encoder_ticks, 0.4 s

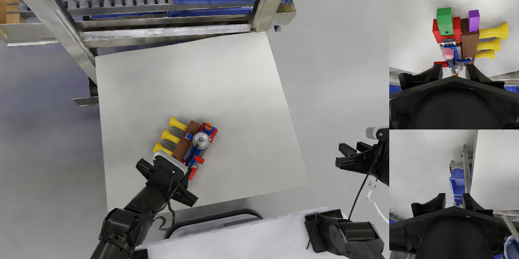R joints -11 47 -43 2 57 -4, 208 -326 151, 57 -7 -82, 11 99 -1, 32. L joints -33 67 -39 -21 25 28, 246 101 112, 50 -50 -71, 71 70 1, 36. Camera 161 84 750, 27 -6 -96, -19 -98 1
1923,2580,1556,2071,2696,2007,32,1675,2807,1606,1813,2328,2367,36

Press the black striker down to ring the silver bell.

1924,2580,1556,2071,2696,2008,31,1656,2959,1370,1867,2465,2312,30
